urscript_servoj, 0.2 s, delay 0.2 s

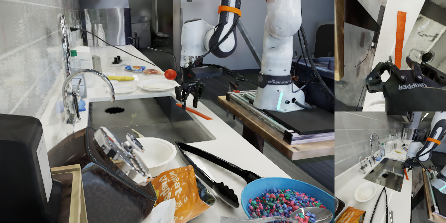R joints -26 6 12 -166 -12 174 67, 331 -62 186, 1 0 -100, 94 35 1, 56. Camera 639 931 553, -20 -92 -35, -98 21 0
servoj([-0.4590, 0.1077, 0.2156, -2.9011, -0.2076, 3.0331, 1.1648])
rq_move(94)

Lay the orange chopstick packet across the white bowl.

servoj([-0.4509, 0.1172, 0.2025, -2.8955, -0.2223, 3.0332, 1.1753])
rq_move(93)
